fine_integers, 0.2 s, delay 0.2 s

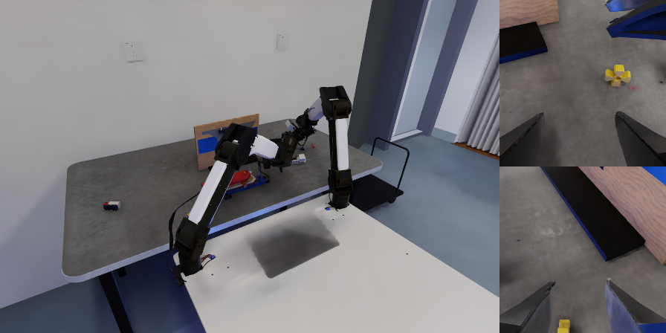R 402 -279 81, 36 76 -54, 90 -44 -2, 34. L 321 -210 64, 78 -31 -55, -35 -94 3, 50. Camera -577 430 666, 75 -43 -49, -50 -87 0
40181,-27870,8084,-20185,-12450,-10862,3371,32054,-20972,6389,25635,-4415,13798,4985

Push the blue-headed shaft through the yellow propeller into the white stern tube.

41609,-32861,7038,-21193,-11478,-11317,3340,34202,-25703,4267,24916,-5536,14212,5032
